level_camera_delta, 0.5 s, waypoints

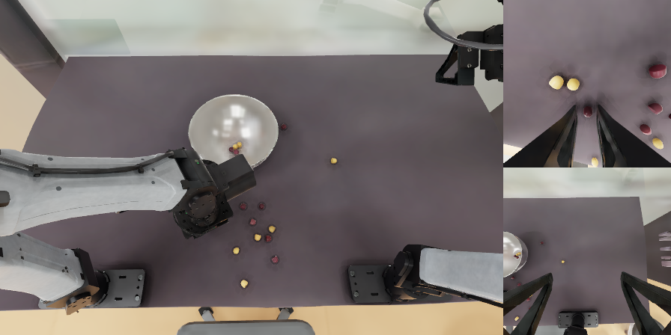R 349 306 318, -1 88 47, 100 0 2, 98. L -91 600 161, -3 100 1, 88 2 47, 29. Camera 617, 1 89 45, 100 -1 0

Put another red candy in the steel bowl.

R500500500500500500500 L502500496498500498501
